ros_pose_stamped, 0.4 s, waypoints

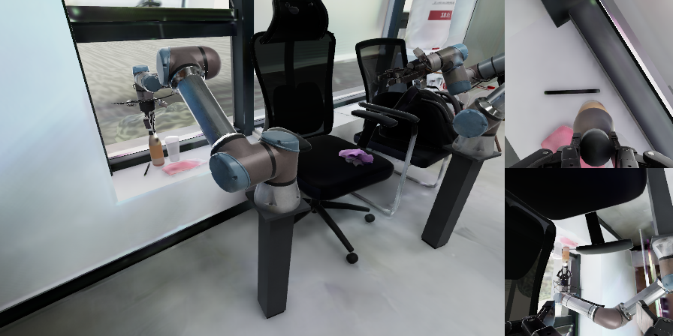R 213 -96 862, 32 88 -34, -94 34 0, 88. L 782 817 576, 0 0 -100, 95 -31 0, 34. Camera -663 873 1095, 81 -35 -48, -39 -92 0
right_pose: {position: {x: 0.2130, y: -0.0964, z: 0.8622}, orientation: {x: -0.469, y: 0.671, z: 0.330, w: 0.469}}
right_gripper: {position: 0.0876}
left_pose: {position: {x: 0.7824, y: 0.8173, z: 0.5758}, orientation: {x: 0.809, y: 0.588, z: -0.002, w: 0.002}}
left_gripper: {position: 0.0341}

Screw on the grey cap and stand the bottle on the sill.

right_pose: {position: {x: 0.2130, y: -0.0965, z: 0.8618}, orientation: {x: -0.470, y: 0.672, z: 0.330, w: 0.468}}
left_pose: {position: {x: 0.7828, y: 0.8171, z: 0.5749}, orientation: {x: 0.812, y: 0.584, z: -0.001, w: 0.002}}
left_gripper: {position: 0.0065}
